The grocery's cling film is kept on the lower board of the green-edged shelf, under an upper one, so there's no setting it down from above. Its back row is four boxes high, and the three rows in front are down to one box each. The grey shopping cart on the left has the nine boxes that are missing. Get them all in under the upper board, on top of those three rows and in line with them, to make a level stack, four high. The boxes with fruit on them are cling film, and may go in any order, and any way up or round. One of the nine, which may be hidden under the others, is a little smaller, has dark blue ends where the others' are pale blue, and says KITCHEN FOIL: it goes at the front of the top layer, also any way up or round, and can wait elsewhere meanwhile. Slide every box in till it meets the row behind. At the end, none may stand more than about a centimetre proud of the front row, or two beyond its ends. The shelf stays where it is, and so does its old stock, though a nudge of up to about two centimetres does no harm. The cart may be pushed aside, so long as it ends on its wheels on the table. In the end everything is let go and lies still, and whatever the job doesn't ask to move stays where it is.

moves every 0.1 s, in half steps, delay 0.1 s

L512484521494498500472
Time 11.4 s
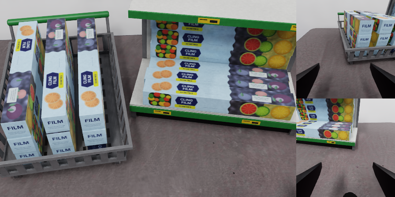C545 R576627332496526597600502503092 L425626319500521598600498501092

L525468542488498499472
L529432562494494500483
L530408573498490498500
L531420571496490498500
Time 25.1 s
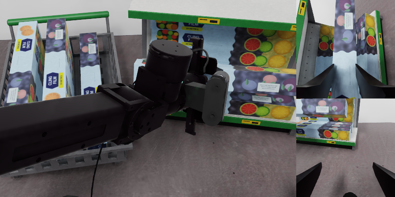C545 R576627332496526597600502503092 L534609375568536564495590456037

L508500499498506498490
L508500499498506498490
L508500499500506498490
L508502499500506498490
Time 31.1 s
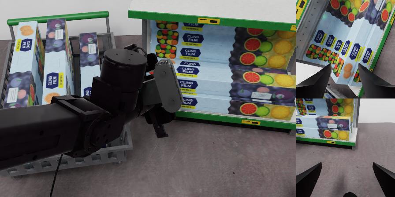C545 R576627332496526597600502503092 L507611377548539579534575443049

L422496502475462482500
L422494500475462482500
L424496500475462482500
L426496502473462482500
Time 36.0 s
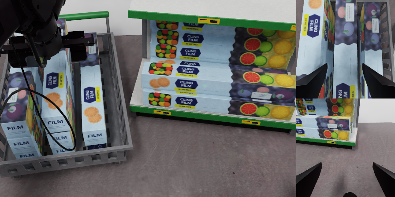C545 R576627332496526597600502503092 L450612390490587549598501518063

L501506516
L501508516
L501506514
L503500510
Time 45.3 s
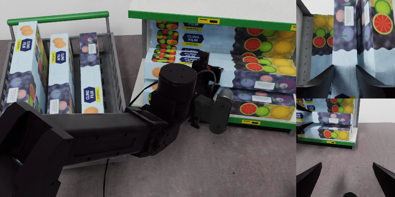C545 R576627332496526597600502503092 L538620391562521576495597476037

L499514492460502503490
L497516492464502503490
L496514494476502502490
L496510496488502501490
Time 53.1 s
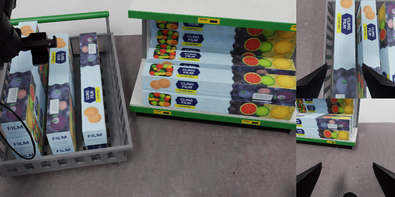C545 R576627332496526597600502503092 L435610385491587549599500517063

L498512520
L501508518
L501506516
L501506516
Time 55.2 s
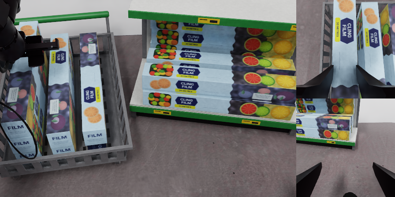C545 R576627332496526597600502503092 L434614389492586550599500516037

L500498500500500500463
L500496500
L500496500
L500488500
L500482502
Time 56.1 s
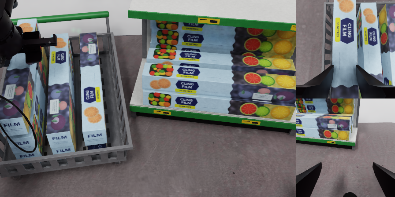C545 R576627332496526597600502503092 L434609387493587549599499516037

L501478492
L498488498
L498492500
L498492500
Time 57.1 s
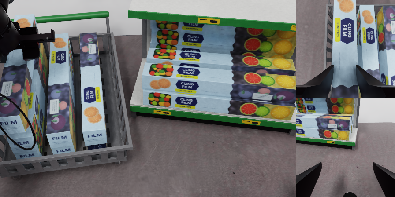C545 R576627332496526597600502503092 L434607386492586550599500516037

hold
hold
hold
L515496483508508507490
L531490466513516515490
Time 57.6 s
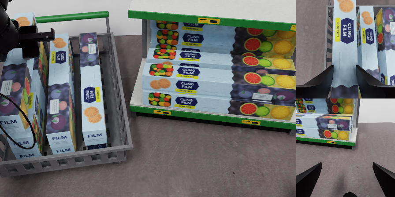C545 R576627332496526597600502503092 L434607384491586551599501516037

L543480459519524519490
L543476463520526522490
L541482459520526526490
L541484457522528528490
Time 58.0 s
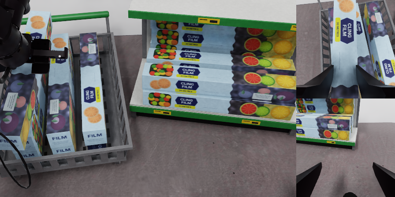C545 R576627332496526597600502503092 L443604375490578561599513501037

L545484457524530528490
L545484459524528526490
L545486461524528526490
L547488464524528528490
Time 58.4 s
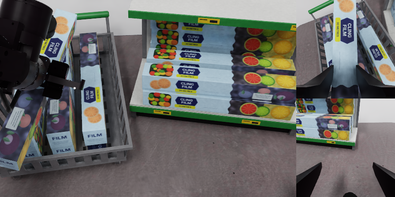C545 R576627332496526597600502503092 L451602367490569572595527486037

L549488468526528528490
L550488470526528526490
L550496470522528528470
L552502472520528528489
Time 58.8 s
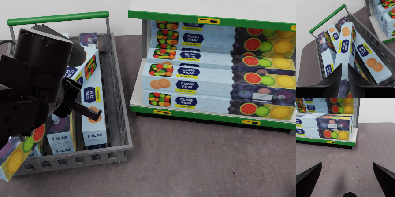C545 R576627332496526597600502503092 L461600360494555583586545476006

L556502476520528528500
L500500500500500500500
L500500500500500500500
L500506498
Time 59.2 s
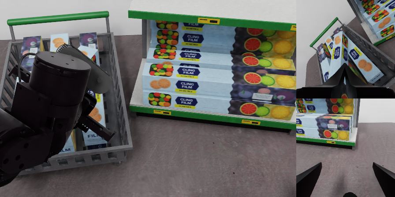C545 R576627332496526597600502503092 L467598358498547588579555472000

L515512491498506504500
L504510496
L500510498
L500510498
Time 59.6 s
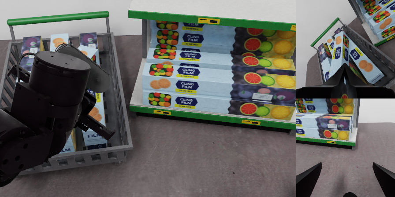C545 R576627332496526597600502503092 L468598357499546589578556472000

L480512496483500493540
L460514495469498484540
L450512494462494477540
L455512490460494475534
L461516489460496473521
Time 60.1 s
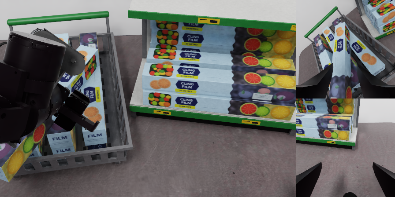C545 R576627332496526597600502503092 L459599357502562578585540466054

L467520487462496475509
L481516488471498484500
L487514491473498486500
L487510493475498484500
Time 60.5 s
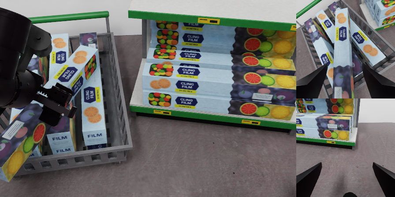C545 R576627332496526597600502503092 L454601356507574567590525463063

L485510493475498484500
L491508491481498488500
L493508491479498486500
L490508493477498484500
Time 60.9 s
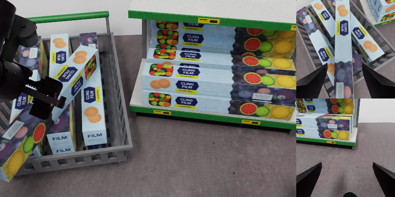C545 R576627332496526597600502503092 L451601356512581558592513463063

L489510493475498484500
L493510491479498488500
L499506492487500493500
L502504494494500496500
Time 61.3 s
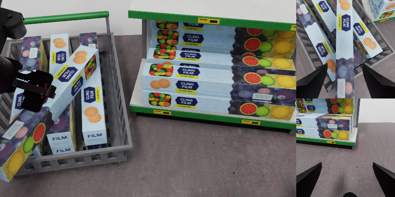C545 R576627332496526597600502503092 L448602355517586548593501464063

L502504496
L502504496
L502504496
L502502498
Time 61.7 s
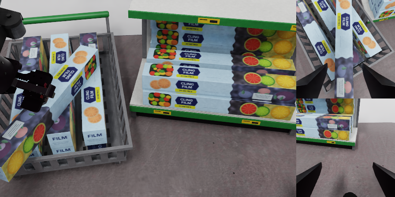C545 R576627332496526597600502503092 L449602355518586547593500464063

hold
hold
L505520516
L510534531
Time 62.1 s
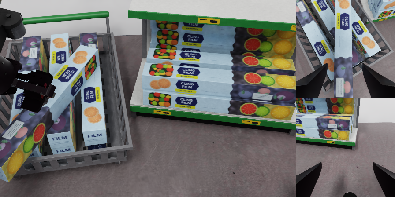C545 R576627332496526597600502503092 L449603355519586547593500464063

L511540537
L508522525
L508516523
L508516523
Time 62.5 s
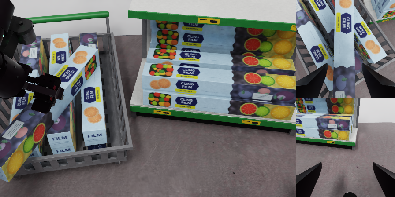C545 R576627332496526597600502503092 L450608360519587546593499464063

L508520523
L507514519
L507512517500502500500
L505512514
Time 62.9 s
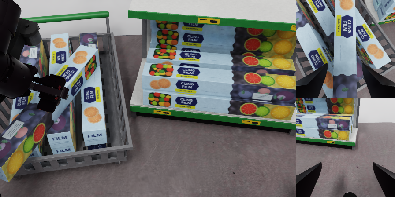C545 R576627332496526597600502503092 L451612363519587546593499464063

L507510515
L507506515
L507504515
L505502510
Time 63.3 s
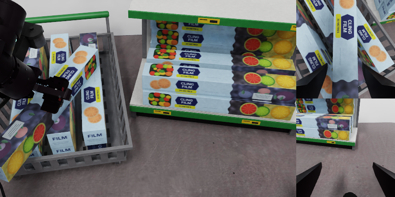C545 R576627332496526597600502503092 L451614365519587545593499464063

L504498506
L504496506
L504498504
L504498504
L504500504
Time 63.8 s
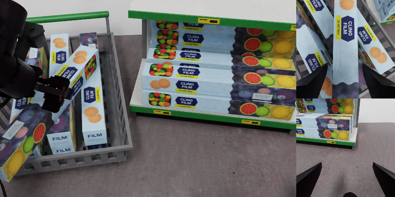C545 R576627332496526597600502503092 L452614366519587546593499464063

L502500502
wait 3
L500498500
L500496500
L500496502
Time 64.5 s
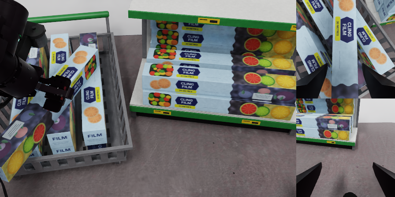C545 R576627332496526597600502503092 L452614366519587546593499464063

hold
hold
L500502498
hold
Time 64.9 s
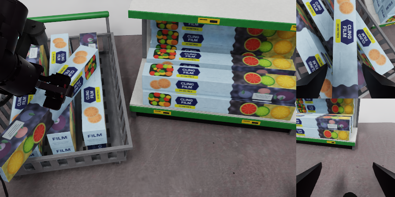C545 R576627332496526597600502503092 L452613366519586547593499464063

hold
hold
hold
L500502500500500500460
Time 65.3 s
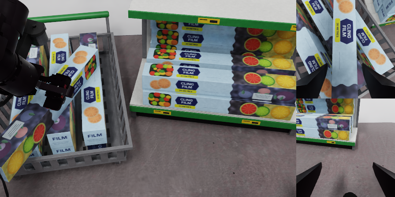C545 R576627332496526597600502503092 L452613366519587546593499464063

L500500500500500500460
L500500500500500500460
L500500500500500498463
L500500500500500498464
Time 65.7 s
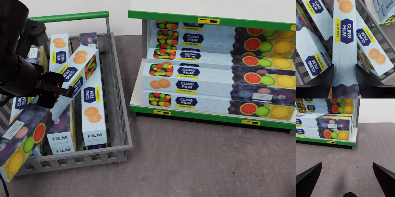C545 R576627332496526597600502503092 L452613366519587546593499464037

L500500500500500500464
hold
L500498500
L500496500
L500490500
L500482500
L497470490
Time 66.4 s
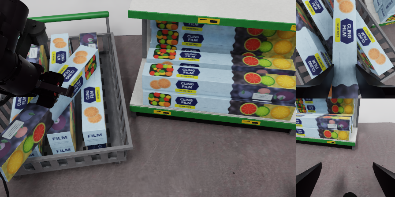C545 R576627332496526597600502503092 L452613366519587545593499464037

L493460481
L491460481
L495464486
L496476494
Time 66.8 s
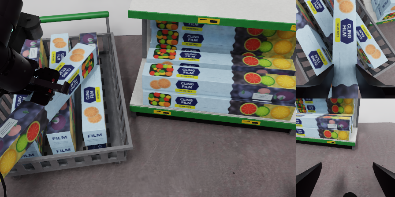C545 R576627332496526597600502503092 L451609363519588544593499463037

L498486500
L500486502
L500486504
L500486504
L500486504
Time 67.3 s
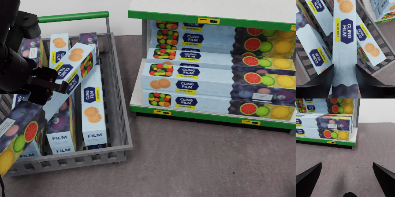C545 R576627332496526597600502503092 L451608362519588544593498463037

L500490502
L500494502
L500496502
hold
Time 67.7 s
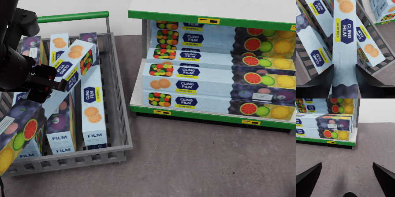C545 R576627332496526597600502503092 L451606362519587546593499463037

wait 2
L522496496513510507490
L545494489525518514490
L561492487531524520490
L561492489530524522490
L555494492532522523490
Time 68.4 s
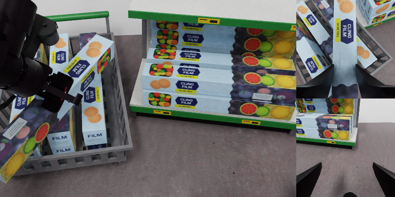C545 R576627332496526597600502503092 L460605360519581555587512453037

L555492492532522523490
L557492494532522523490
L557490494532522523490
L557490494534522523490
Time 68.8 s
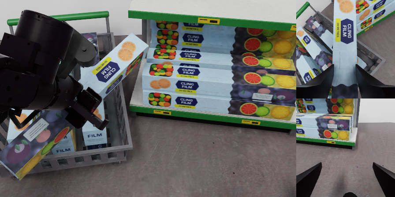C545 R576627332496526597600502503092 L473604357519571568574535443037

L556490496534522523490
L558490499534522521490
L558490499534522521490
L560490499534522521490
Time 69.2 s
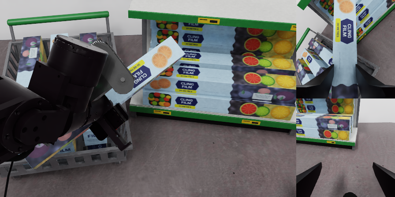C545 R576627332496526597600502503092 L483603356522560577560553441037

L560492501536522521490
L562496503534522521490
L562500503534522521490
L564502505534522521490
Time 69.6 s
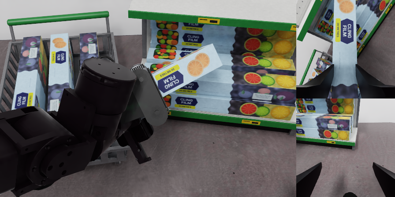C545 R576627332496526597600502503092 L497601355530545584540574446037

L564504505535522519490
L564508507535522519490
L565510509535522519490
L567518511535524517490
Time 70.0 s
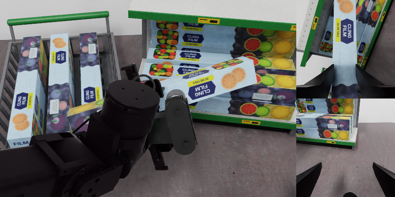C545 R576627332496526597600502503092 L509603356539531587522588458037

L569522511535524517490
L567530513535524517490
L567534515535524515490
L543522511523516508490
